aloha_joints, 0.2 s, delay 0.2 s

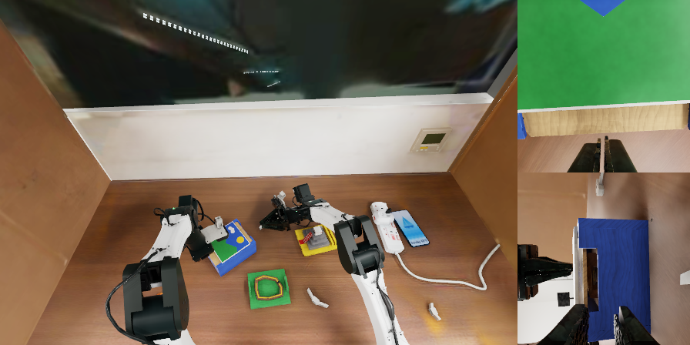R joints 17 150 113 -23 -76 26, 460 72 69, -19 96 -20, 11 -18 -98, 15. L joints 7 102 74 -58 8 67, 337 271 92, 9 -14 -99, -86 -51 0, 0. Camera -49 68 882, 69 2 -72, 0 -100 -3
[0.120, 1.787, 1.299, -1.019, 0.144, 1.163, 0.00, 0.302, 2.613, 1.964, -0.397, -1.331, 0.456, 0.17]

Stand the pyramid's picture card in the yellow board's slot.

[0.122, 1.783, 1.302, -1.020, 0.144, 1.167, 0.00, 0.317, 2.582, 1.942, -0.387, -1.340, 0.459, 0.16]
